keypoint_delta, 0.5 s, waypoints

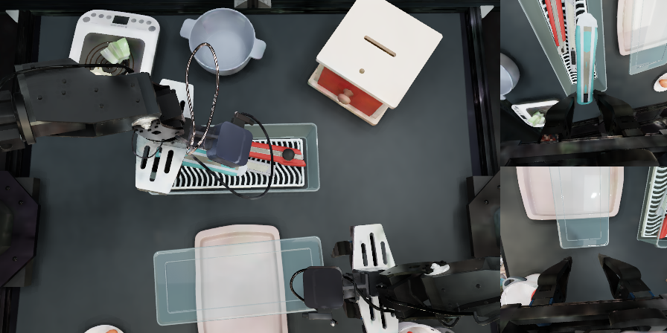R 139 637 -71, -30 95 -3, -9 1 100, 53. L -129 585 120, -3 100 -3, -17 -4 -98, 33. Camera 697, -1 99 16, 100 1 0

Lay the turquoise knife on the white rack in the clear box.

R500500500500500495499500504 L496516487510502537500498473
